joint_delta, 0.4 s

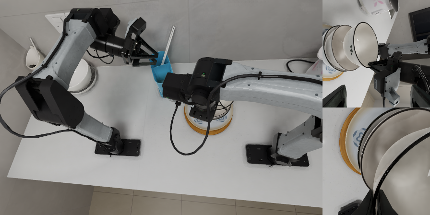R joints 73 93 86 -85 14 4, 118 -53 183, 23 -10 -97, 91 -33 25, 6. L joints -8 90 86 -88 70 20, 237 116 302, -15 -93 -35, -34 -28 90, 65. Camera -114 -9 727, 39 18 -90, 8 -98 -16

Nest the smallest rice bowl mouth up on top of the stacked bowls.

R496509446570491499494 L500500500500500499499
